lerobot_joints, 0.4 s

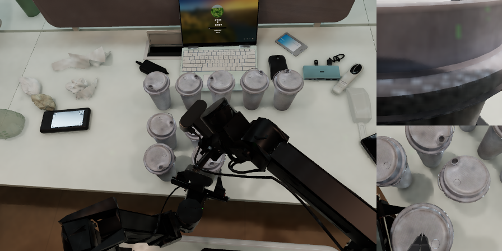R joints 51 99 104 -59 -2 -4, 286 38 248, 33 46 -82, 81 -59 -1, 0. L joints -63 97 22 61 -45 -8, 272 40 96, 94 -29 -18, -30 -95 -2, 68. Camera -14 -17 930, 45 14 -88, 8 -99 -11
{"right_j1.pos": 50.7, "right_j2.pos": 99.2, "right_j3.pos": 104.1, "right_j4.pos": -58.9, "right_j5.pos": -2.0, "right_j6.pos": -3.7, "right_grip.pos": 0, "left_j1.pos": -63.4, "left_j2.pos": 97.1, "left_j3.pos": 22.2, "left_j4.pos": 61.5, "left_j5.pos": -44.8, "left_j6.pos": -7.8, "left_grip.pos": 78}

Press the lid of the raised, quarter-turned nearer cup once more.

{"right_j1.pos": 43.2, "right_j2.pos": 98.4, "right_j3.pos": 111.5, "right_j4.pos": -64.5, "right_j5.pos": -6.0, "right_j6.pos": -8.1, "right_grip.pos": 0, "left_j1.pos": -54.3, "left_j2.pos": 88.7, "left_j3.pos": 30.0, "left_j4.pos": 48.6, "left_j5.pos": -16.8, "left_j6.pos": -1.6, "left_grip.pos": 57}
